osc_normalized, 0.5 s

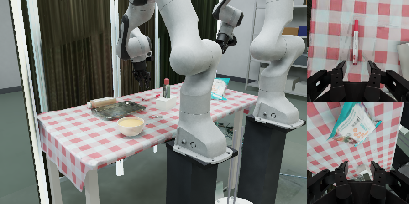R 462 -369 232, -11 56 -82, -96 15 24, 46. L 596 75 98, 3 -25 -97, -98 -17 1, 44. Camera -651 904 468, 77 -56 -30, -58 -81 0

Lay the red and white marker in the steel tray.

[0.000, 0.000, 0.000, 0.000, 0.000, 0.000, -0.09, 0.001, -0.004, -0.002, 0.000, 0.000, 0.000, -0.03]
